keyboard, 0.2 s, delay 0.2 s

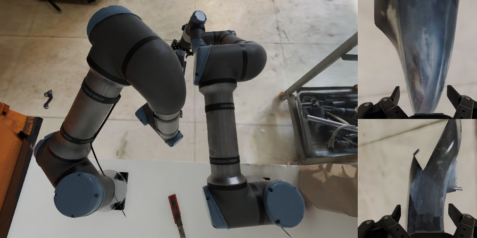R 1 961 755, -31 95 4, 94 31 -14, 88. L -58 984 339, 0 100 0, 99 0 -15, 87. Camera 1019, 0 95 31, 100 0 0

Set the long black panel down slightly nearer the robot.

R> a1 f2 x1 L> f2
